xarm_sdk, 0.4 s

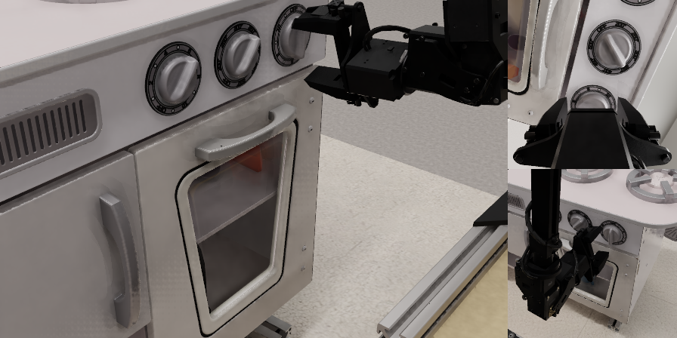R 286 -11 323, 100 -2 -9, 9 29 95, 54. Camera -29 448 510, 56 -66 -49, -76 -65 0
arm.set_servo_cartesian([286.2, -11.3, 322.5, 95.3, 16.6, 90.5])
arm.set_gripper_position(825)

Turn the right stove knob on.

arm.set_servo_cartesian([282.9, -10.6, 324.5, 95.6, -29.5, 86.1])
arm.set_gripper_position(845)
